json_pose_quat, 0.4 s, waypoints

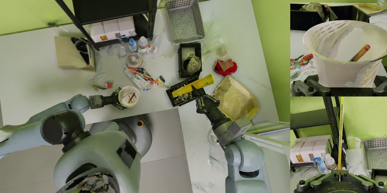R 464 30 408, 20 84 -50, 91 -35 -23, 3. L 231 183 66, 77 -43 -47, -49 -87 0, 94. Camera 258 89 1052, 5 5 -100, 78 -62 1
{"right": {"position": [0.464, 0.030, 0.408], "rotation": [0.360, -0.744, -0.442, -0.349], "gripper": 0.003}, "left": {"position": [0.231, 0.183, 0.066], "rotation": [0.132, 0.829, -0.215, 0.499], "gripper": 0.094}}

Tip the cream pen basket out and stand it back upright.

{"right": {"position": [0.492, -0.032, 0.405], "rotation": [0.333, -0.750, -0.435, -0.370], "gripper": 0.000}, "left": {"gripper": 0.078}}
